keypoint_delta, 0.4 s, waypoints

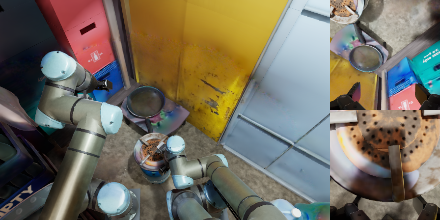R 29 1041 345, -5 100 5, 72 0 70, 80. L -274 626 526, -1 87 49, -100 1 -5, 88. Camera 1366, 0 83 56, 100 0 0

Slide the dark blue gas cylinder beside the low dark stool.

R494496505505500503498499496
